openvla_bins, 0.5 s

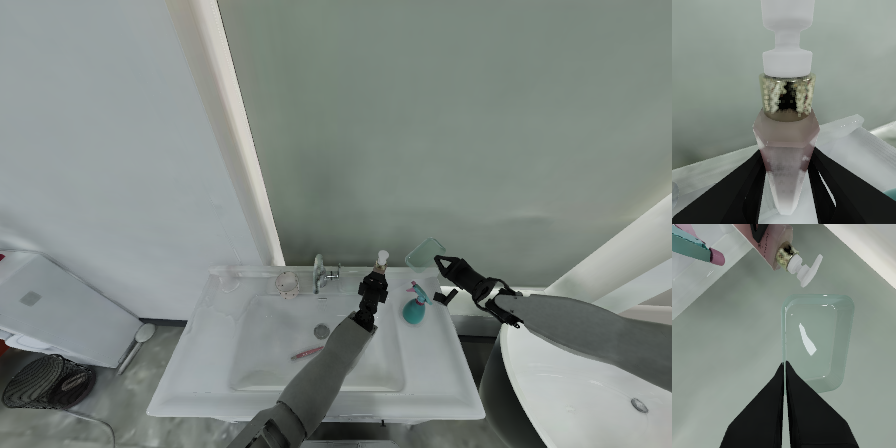R 318 108 697, -37 -39 84, -69 -49 -53, 2. L 163 201 875, 36 -55 75, 93 27 -25, 42. Base. Camera 1039, 1 -71 -71

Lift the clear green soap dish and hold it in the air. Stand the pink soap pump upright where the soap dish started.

137 130 126 147 137 110 0 130 126 133 132 130 126 57 128 128 128
